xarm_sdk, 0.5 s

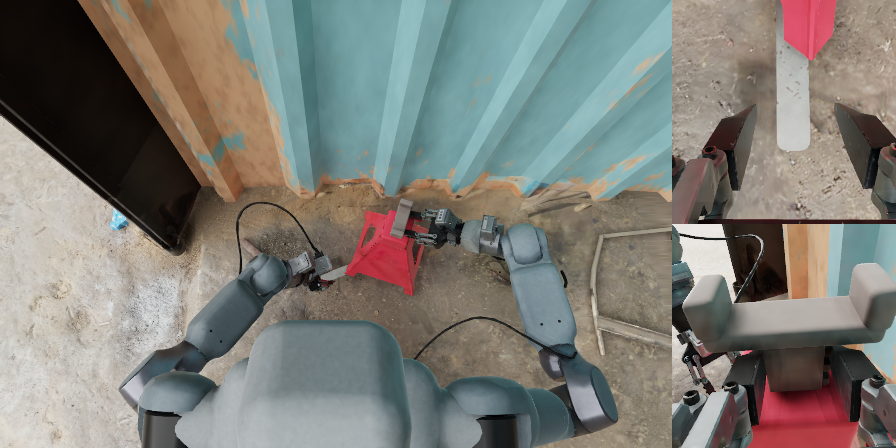R 443 -159 289, 28 90 -34, 95 -31 -3, 39. L 365 17 44, 20 -50 -85, -92 -38 1, 51. Camera 46 -10 1537, 30 1 -95, 1 -100 0
right.set_servo_cartesian([443.2, -158.7, 289.1, -175.4, -70.0, 67.8])
right.set_gripper_position(327)
left.set_servo_cartesian([364.8, 17.2, 44.2, 179.4, -32.3, -67.3])
left.set_gripper_position(424)

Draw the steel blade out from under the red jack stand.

right.set_servo_cartesian([449.5, -154.4, 304.9, -178.5, -71.9, 70.8])
right.set_gripper_position(0)
left.set_servo_cartesian([365.6, 17.1, 31.4, 179.5, -32.2, -67.3])
left.set_gripper_position(427)
